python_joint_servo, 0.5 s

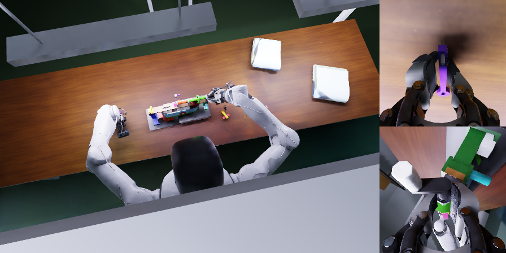R joints -14 -31 24 -98 131 51 -36, 511 -193 193, 40 48 -78, -88 -2 -47, 18. L joints -8 -51 38 -55 146 -11 55, 510 401 16, 4 1 -100, -12 99 0, 10. Camera 63 16 1425, 23 -4 -97, -20 -98 -1
right.servo_j([-0.237, -0.536, 0.424, -1.708, 2.292, 0.886, -0.624])
right.gripper.move(0.018)
left.servo_j([-0.136, -0.884, 0.669, -0.952, 2.556, -0.198, 0.953])
left.gripper.move(0.010)

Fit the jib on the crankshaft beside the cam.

right.gripper.move(0.004)
left.servo_j([-0.234, -0.840, 0.680, -1.038, 2.573, -0.233, 1.000])
left.gripper.move(0.000)
